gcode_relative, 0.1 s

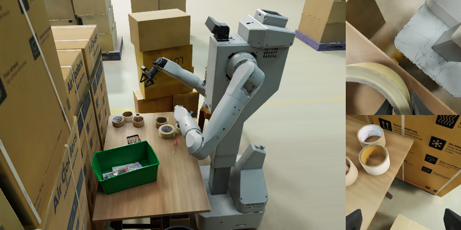R 526 -485 221, 70 31 -65, 41 -91 0, 79. L 233 -117 34, -32 -27 -91, -64 77 -1, 19. Camera 502 1334 1161, -9 -82 -56, -99 11 0

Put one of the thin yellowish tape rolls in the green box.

T1 G91 G1 X0.0 Y0.0 Z0.0 A0.0 B0.0 C0.0 S80.2
T2 G91 G1 X1.4 Y0.1 Z1.1 A0.0 B-0.3 C-0.1 S0.0
